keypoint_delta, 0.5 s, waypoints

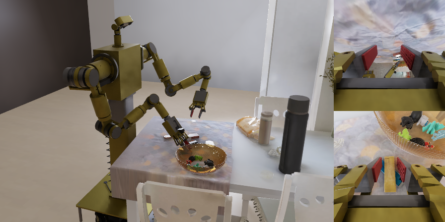R 120 836 1664, 57 75 -35, -51 -1 -86, 33. L 200 807 2111, -29 64 -71, 92 -1 -39, 52. Camera 871, 0 34 94, 100 0 0

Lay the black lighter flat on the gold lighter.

R496492502502500504497500497 L500500500505500498496500502
